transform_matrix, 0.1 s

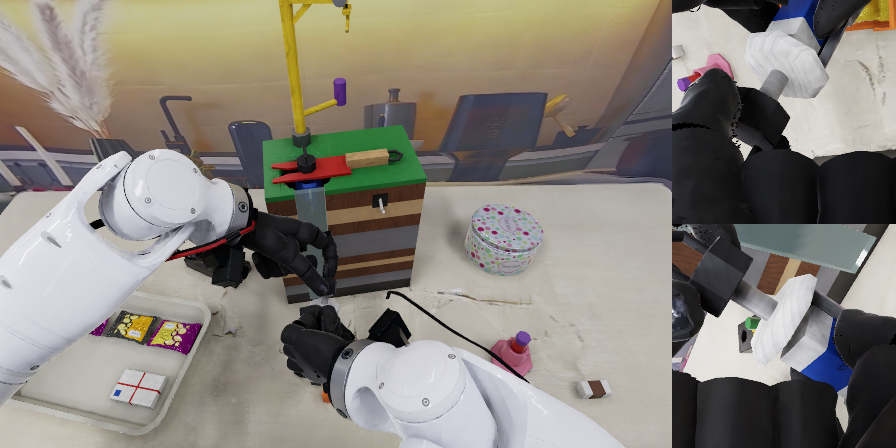R 363 24 159, 75 -16 -64, -23 -97 -2, 17, tips -27 -130 205, -16 -146 200, -30 -119 117, -5 -123 123, 0 -119 94. L 401 17 210, -48 -73 -48, 79 -13 -60, 23, tips -2 122 219, 1 151 206, -11 112 130, -3 124 111, 16 121 105. Camera 71 -10 673, 69 2 -72, -2 -100 -4
right matrix: 0.621 -0.228 0.750 0.363 -0.159 -0.974 -0.164 0.024 0.768 -0.017 -0.640 0.159; gripper: 0.017; thumb: -0.027 -0.130 0.205; index: -0.016 -0.146 0.200; middle: -0.030 -0.119 0.117; ring: -0.005 -0.123 0.123; little: 0.000 -0.119 0.094
left matrix: -0.372 0.793 -0.483 0.401 0.670 -0.131 -0.731 0.017 -0.643 -0.595 -0.482 0.210; gripper: 0.023; thumb: -0.002 0.122 0.219; index: 0.001 0.151 0.206; middle: -0.011 0.112 0.130; ring: -0.003 0.124 0.111; little: 0.016 0.121 0.105

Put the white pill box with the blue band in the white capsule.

right matrix: 0.617 -0.234 0.752 0.364 -0.159 -0.972 -0.172 0.022 0.771 -0.013 -0.637 0.158; gripper: 0.000
left matrix: -0.372 0.793 -0.483 0.400 0.670 -0.131 -0.731 0.016 -0.643 -0.595 -0.482 0.211; gripper: 0.000; index: 0.000 0.151 0.207
